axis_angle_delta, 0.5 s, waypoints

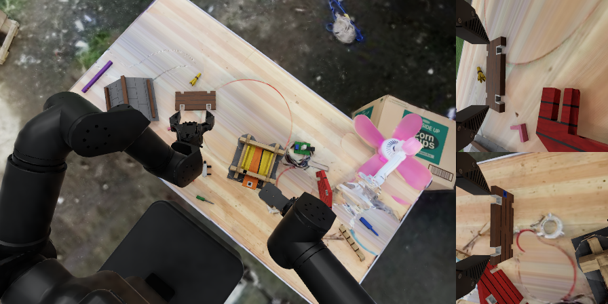R 426 -232 113, -1 -27 -96, 100 -4 0, 91. L 505 274 59, 55 45 -70, -64 77 -1, 91. Camera 342 -12 985, 14 11 -98, 62 -78 0

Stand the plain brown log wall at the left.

right position: 0.0 0.0 0.0; rotation: 0.17 0.14 0.98 0.1; gripper: 9.1
left position: 3.7 3.0 -5.0; rotation: 0.31 0.86 -0.40 0.2; gripper: 9.1
